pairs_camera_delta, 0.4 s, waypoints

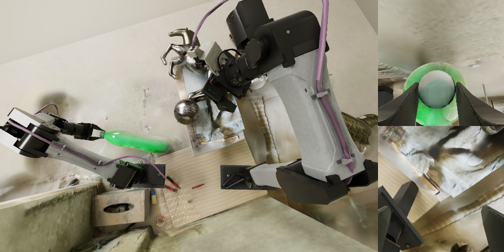R 112 -91 483, -32 12 94, 46 -85 26, 87. L -471 44 865, 31 19 93, 15 -98 15, 35. Camera 962, -1 -19 -98

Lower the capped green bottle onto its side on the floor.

R: position x=+0 y=+0 z=+0 rotation rx=+0.0 ry=-0.1 rz=+0.0 grip=+1 | L: position x=-11 y=+9 z=+42 rotation rx=+1.9 ry=-1.2 rz=-1.5 grip=-35
